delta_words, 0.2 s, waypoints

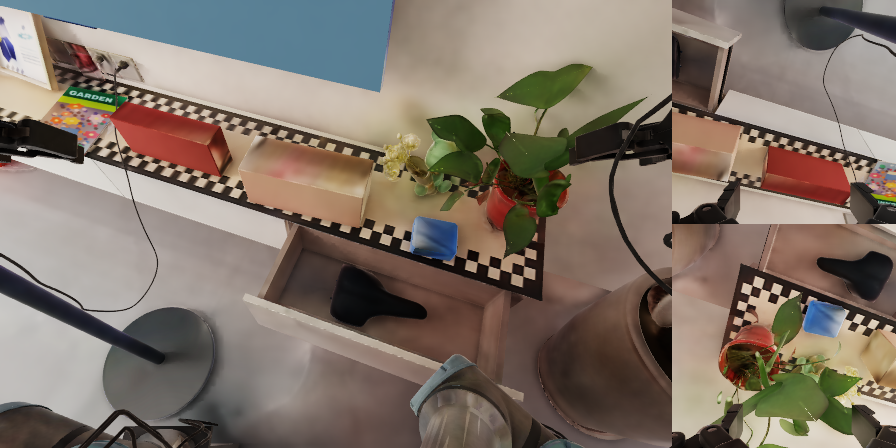R 356 338 309, 0 87 49, -100 0 -1, 87. L -376 341 311, -2 87 49, -100 -2 0, 87. Camera 1018, 1 85 52, 100 -1 0

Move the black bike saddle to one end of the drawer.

R left 12 down 17 near 1 tipnear 2 ccw 3 tipright 1 open 1
